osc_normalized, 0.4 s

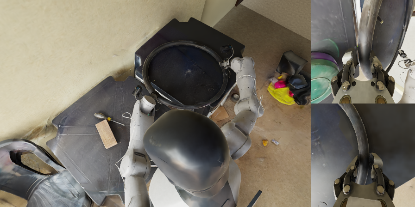R 363 -823 84, 61 -30 -74, -45 -89 0, 31. L 497 -288 96, 34 -61 -72, -1 -76 64, 32. Camera 59 127 1198, 32 -31 -90, -69 -72 0

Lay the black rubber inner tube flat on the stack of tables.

[-0.013, -0.020, -0.052, 0.000, 0.000, 0.000, 1.00, -0.021, -0.023, -0.050, 0.000, 0.000, 0.000, 1.00]
